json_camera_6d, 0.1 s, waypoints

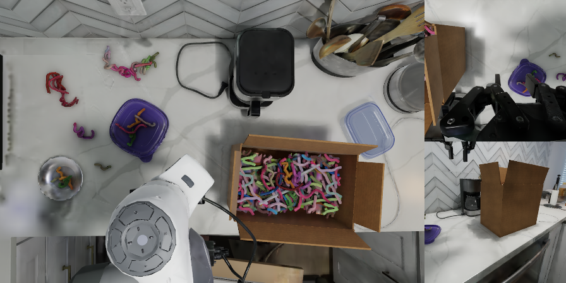R -86 104 637, -3 3 100, -100 -1 -3, 44. Camera 967, 3 -3 -100
{"arm": {"position": [-0.086, 0.104, 0.637], "rotation": [-0.004, 1.000, -0.026, -1.000, -0.005, -0.028], "gripper": 0.044}}

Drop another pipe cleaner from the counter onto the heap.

{"arm": {"position": [-0.129, 0.098, 0.662], "rotation": [0.053, 0.998, -0.029, -0.998, 0.053, -0.026], "gripper": 0.044}}
